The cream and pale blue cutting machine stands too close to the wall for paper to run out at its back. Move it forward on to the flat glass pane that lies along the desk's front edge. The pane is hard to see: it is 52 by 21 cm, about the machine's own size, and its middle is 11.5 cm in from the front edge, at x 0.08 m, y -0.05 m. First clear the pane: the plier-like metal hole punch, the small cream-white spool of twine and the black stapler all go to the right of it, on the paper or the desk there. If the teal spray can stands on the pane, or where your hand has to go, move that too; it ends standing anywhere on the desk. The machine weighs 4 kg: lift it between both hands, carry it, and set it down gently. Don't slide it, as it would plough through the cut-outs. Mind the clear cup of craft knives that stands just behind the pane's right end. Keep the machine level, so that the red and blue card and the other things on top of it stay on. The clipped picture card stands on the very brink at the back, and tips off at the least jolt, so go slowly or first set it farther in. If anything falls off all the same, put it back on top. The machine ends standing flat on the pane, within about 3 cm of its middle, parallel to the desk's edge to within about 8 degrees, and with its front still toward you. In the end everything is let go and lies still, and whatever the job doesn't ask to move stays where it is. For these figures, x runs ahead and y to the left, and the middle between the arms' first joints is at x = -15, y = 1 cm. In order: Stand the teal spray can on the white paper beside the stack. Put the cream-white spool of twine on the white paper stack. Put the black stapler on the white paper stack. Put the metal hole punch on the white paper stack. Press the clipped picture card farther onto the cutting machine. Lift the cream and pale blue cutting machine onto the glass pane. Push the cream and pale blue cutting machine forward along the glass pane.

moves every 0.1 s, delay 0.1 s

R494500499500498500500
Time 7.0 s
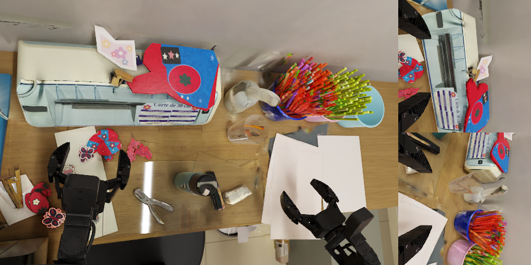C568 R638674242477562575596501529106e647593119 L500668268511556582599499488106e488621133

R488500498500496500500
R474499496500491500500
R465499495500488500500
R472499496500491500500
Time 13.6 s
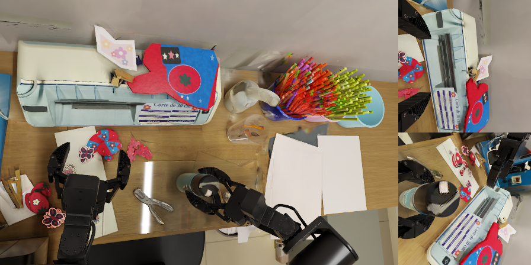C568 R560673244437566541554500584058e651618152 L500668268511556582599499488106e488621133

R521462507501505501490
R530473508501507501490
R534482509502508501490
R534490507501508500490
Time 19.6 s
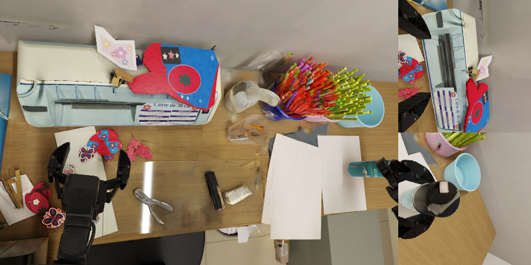C568 R733670254542566562583500444058e655614151 L500668268511556582599499488106e488621133

R527496501502506499490
R533498500501508499490
R541497500501509498490
R527495502501505499490
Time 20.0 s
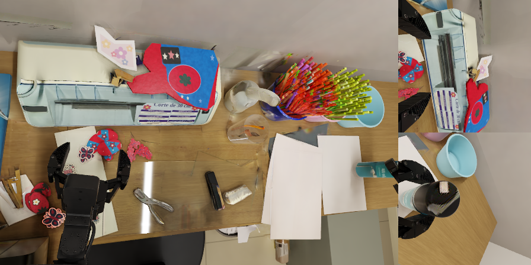C568 R745671254548565558577500436058e658614157 L500668268511556582599499488106e488621133

R526498501501504499490
R532501500501505499490
R535502499501506499490
R520499502501503499490
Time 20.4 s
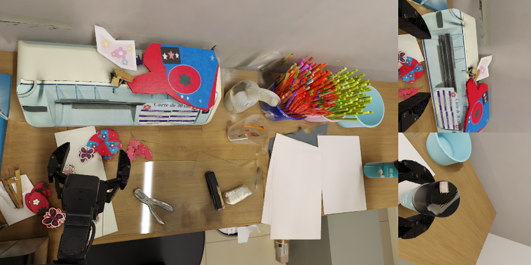C568 R756673253553565554572500431058e662613163 L500668268511556582599499488106e488621133

R515501503
R516503503
R519503501501501499490
R515501502
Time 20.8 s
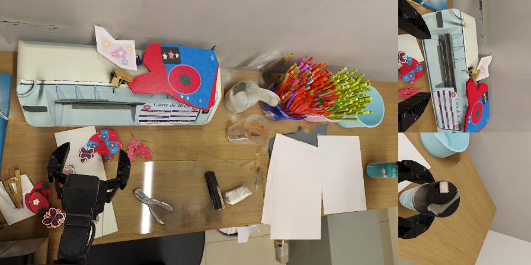C568 R763676253554565554571500429058e665612167 L500668268511556582599499488106e488621133

R510500502
R508499502
R508500503
R508500503
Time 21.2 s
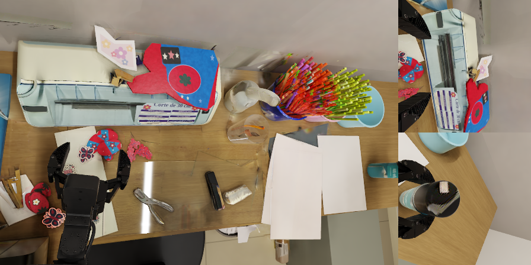C568 R766678252554565553570500429058e667610170 L500668268511556582599499488106e488621133

R507500503
R507499503
R504500502
R502501501
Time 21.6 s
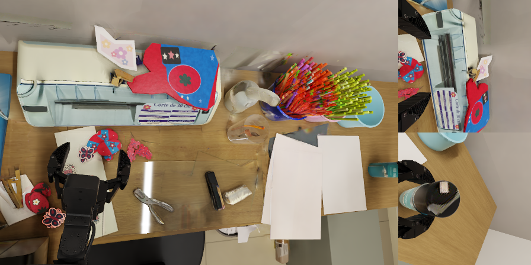C568 R768679253554564554570500429058e667610172 L500668268511556582599499488106e488621133

hold
hold
hold
hold
R500501500500501500528
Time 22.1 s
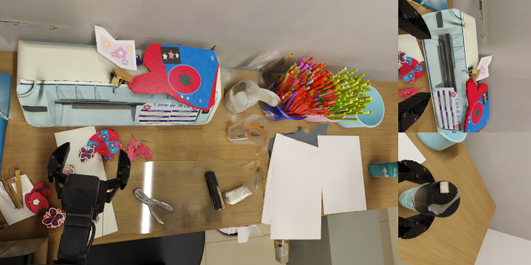C568 R768679253555564554570500429058e667610172 L500668268511556582599499488106e488621133

R500501500500501500528
R500501500500500500525
R500501500500500500511
hold
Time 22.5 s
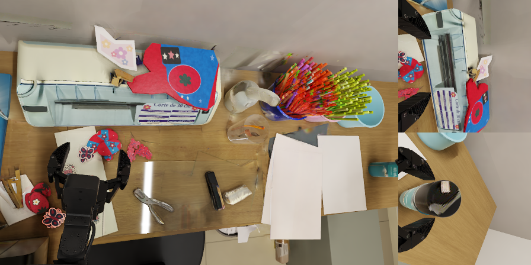C568 R768679253555564554570500429083e667610173 L500668268511556582599499488106e488621133

R501498501
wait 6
R496499496
R492499493
R482501483
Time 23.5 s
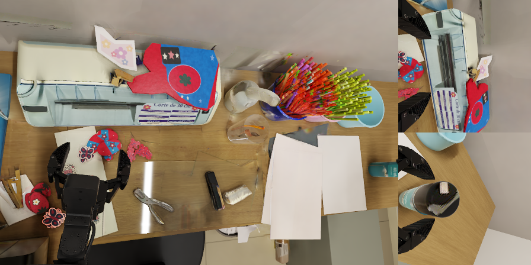C568 R768678253555563554570500429084e666611171 L500668268511556582599499488106e488621133

R476501477
R471501475499497501500
R468500478498495501500
R477500485499496501500
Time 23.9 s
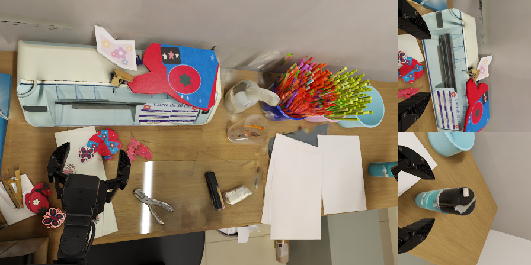C568 R758678245554564555572500430084e661613160 L500668268511556582599499488106e488621133

R474501492499492501500
R466501497498486501500
R476503496498490500500
R476504499497489500500
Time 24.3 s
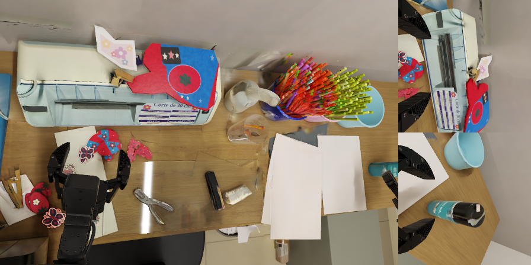C568 R747677242546565560580499440084e658612150 L500668268511556582599499488106e488621133

R467504504497484501500
R477503502498489501500
R477502501498488501500
R467502504497483501500
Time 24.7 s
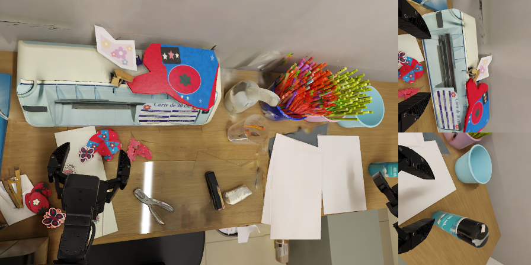C568 R738678243535567566589499454084e658609145 L500668268511556582599499488106e488621133

R477502501497489500500
R476503501498489500500
R468503504498484501500
R476503502497488501500
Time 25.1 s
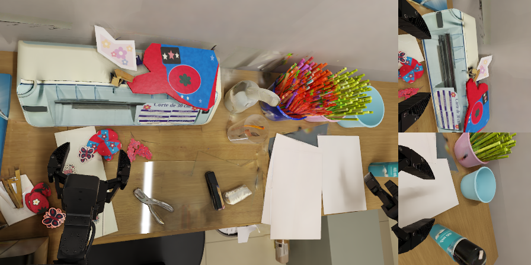C568 R727678245522569569596498472084e659606141 L500668268511556582599499488106e488621133

R477502502497488501500
R467503503497483501500
R476503501498488500500
R476503501498488501500
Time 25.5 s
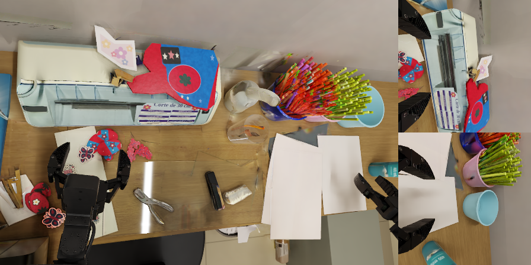C568 R716679246508571570600498491084e662601139 L500668268511556582599499488106e488621133

R468503503497484501500
R477502502498489501500
R475503501498488501500
R468504501497483500500
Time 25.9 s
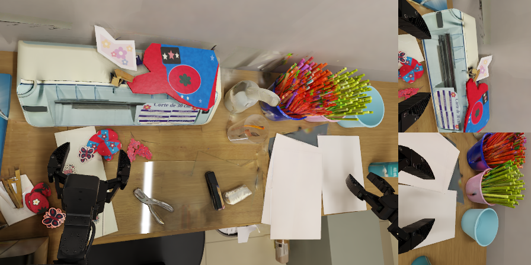C568 R706679247495573568600499508084e664598139 L500668268511556582599499488106e488621133

R463504500496480500500
R463504498497480500500
R465505496497481499500
R465506494497481498500
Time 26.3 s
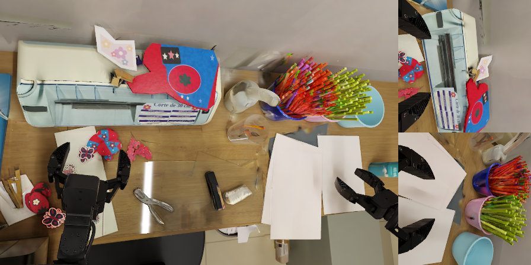C568 R692680247478575562594499535084e668594140 L500668268511556582599499488106e488621133

R465505494497480498500
R464506494496480499500
R465506494496481499500
R465505494497480499500
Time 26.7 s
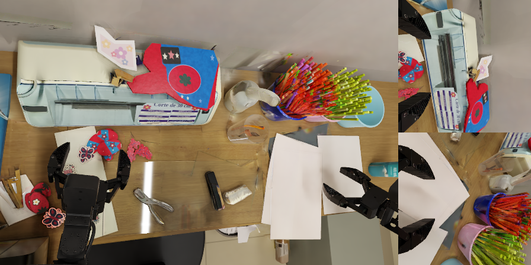C568 R679682245465578551581498559084e672591142 L500668268511556582599499488106e488621133

R465505494497480499500
R466505494497481498500
R465504494497480498500
R464504494497480499500
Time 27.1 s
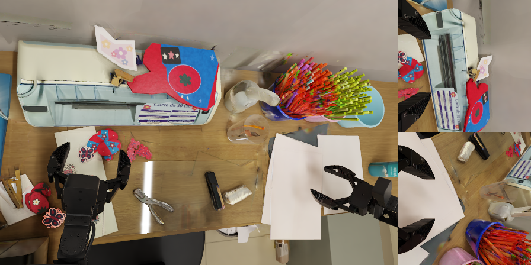C568 R665683243455581537561498579084e676588147 L500668268511556582599499488106e488621133

R465505494497480499500
R465505494498480498500
R465504493499480498500
R464504492499480499500
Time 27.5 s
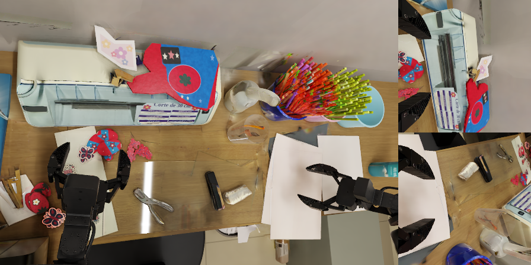C568 R652685241449583522537499593084e680586154 L500668268511556582599499488106e488621133

R464505491498480499500
R464505491499480498500
R464505492499480498500
R463505492499480499500
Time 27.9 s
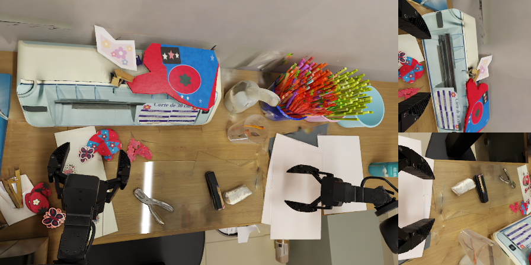C568 R638687237447585506510499600084e682585163 L500668268511556582599499488106e488621133

R467504493500482499500
R472503494500485499500
R477502495499488499500
R487500498500493500500
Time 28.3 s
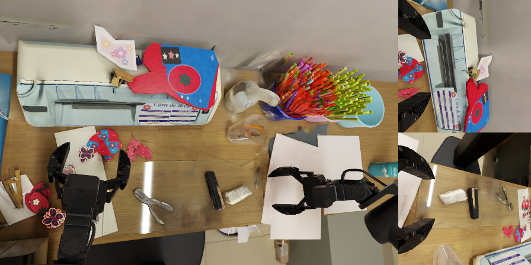C568 R626689234449586493486499599084e683587170 L500668268511556582599499488106e488621133

R489501498500495500500
R489503496499494499500
R488502497499494500500
R490501498500495500500
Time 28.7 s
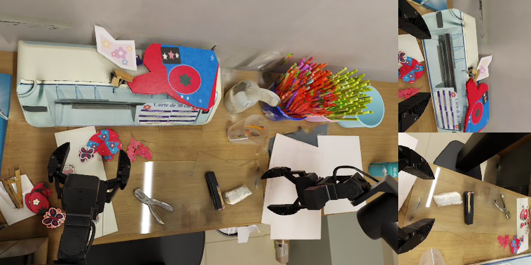C568 R621689233451586489477500597084e682590173 L500668268511556582599499488106e488621133

R492501498500496500500
R493501497499497500500
R494501498499497500500
R493501498500497500500
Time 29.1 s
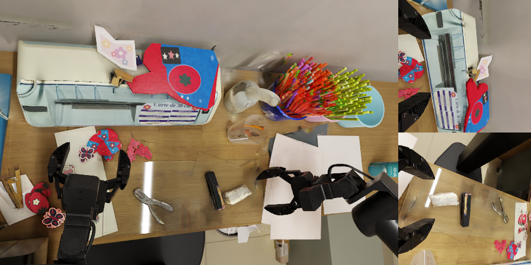C568 R619689233452587486472500596084e681592174 L500668268511556582599499488106e488621133

R493501498500497500500
R495501497
R498500498
R499500498
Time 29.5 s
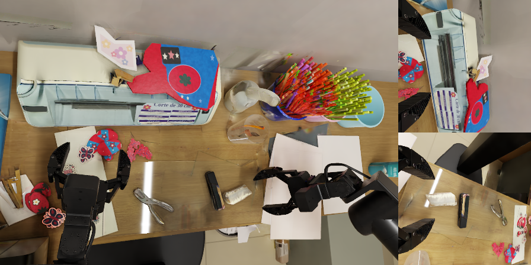C568 R617690233452587485469499595084e680593174 L500668268511556582599499488106e488621133

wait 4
R497507498
R493512498
R489520497
R487522498
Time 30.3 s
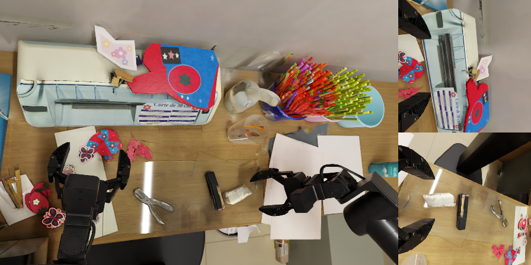C568 R615693232453587485468500595084e678596174 L500668268511556582599499488106e488621133

R487521498
R492513500
R494510500
R495510500
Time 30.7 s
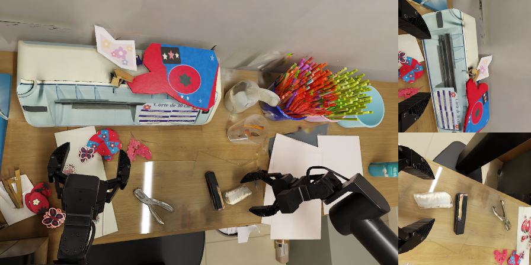C568 R611700230452587484468500595084e674602174 L500668268511556582599499488106e488621133

R495510499
R496509500
R497507501
R497506501
